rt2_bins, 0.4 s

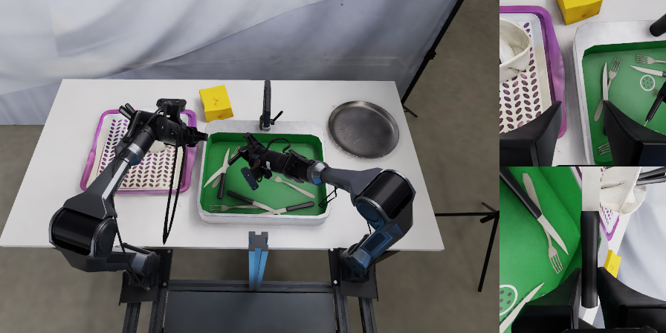R 320 12 145, 56 60 -57, 42 39 82, 16. L 329 175 219, 42 -19 -89, -19 -98 12, 42. Camera -170 3 974, 47 -1 -88, -2 -100 0

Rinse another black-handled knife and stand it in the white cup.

0 131 142 143 123 77 158 255 115 105 125 120 134 89 148
